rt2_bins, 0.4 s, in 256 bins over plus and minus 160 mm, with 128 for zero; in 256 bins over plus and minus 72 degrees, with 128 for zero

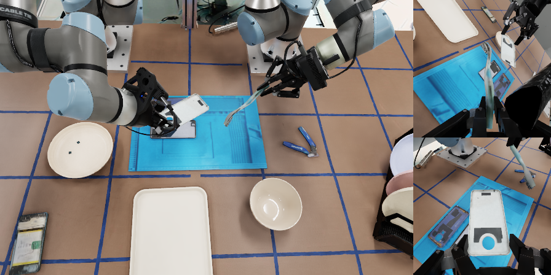R 453 -59 189, -35 52 -78, 83 56 0, 69. L 374 205 215, 7 -74 -67, -59 -57 57, 15. Camera 853 -12 814, -48 7 -88, 4 100 7

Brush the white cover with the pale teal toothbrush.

0 135 109 75 128 127 95 173 137 221 64 151 98 123 255
